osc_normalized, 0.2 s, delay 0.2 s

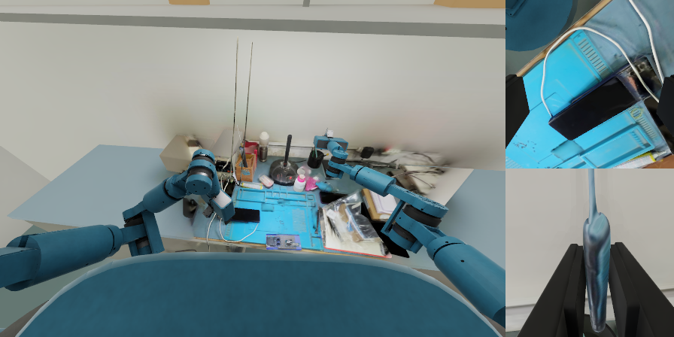R 835 -382 186, 89 -16 -42, -17 -98 1, 12. L 371 136 176, 0 0 -100, 68 73 0, 72. Base. Head 0 48. Camera 57 2 782, 68 2 -74, 2 -100 -1

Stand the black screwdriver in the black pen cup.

[-0.011, 0.002, -0.066, -0.003, 0.002, 0.003, 0.86, 0.000, 0.000, 0.000, 0.000, 0.000, 0.000, -0.99, 0.000, 0.000, 0.000, 0.000, 0.000]
